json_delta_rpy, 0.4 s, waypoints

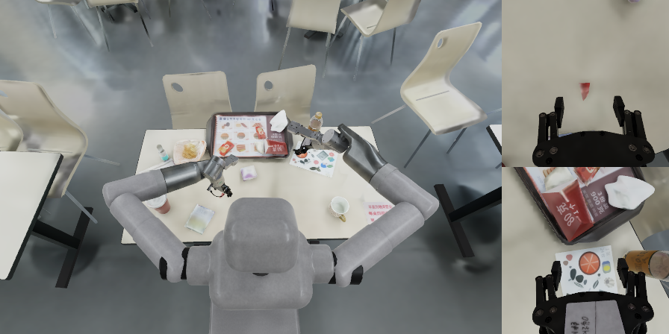R 548 -183 178, 48 35 -81, 84 -43 32, 69. L 365 156 53, 8 -4 -100, -47 -88 0, 61. Camera -111 24 1198, 46 1 -89, 2 -100 1

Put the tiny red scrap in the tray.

{"right": {"position": {"x": 0.0, "y": 0.0, "z": -0.2}}, "left": {"position": {"x": -2.8, "y": 1.5, "z": -1.9}, "rotation": {"roll": -0.1, "pitch": 0.4, "yaw": 0.4}, "grip": 0.89}}
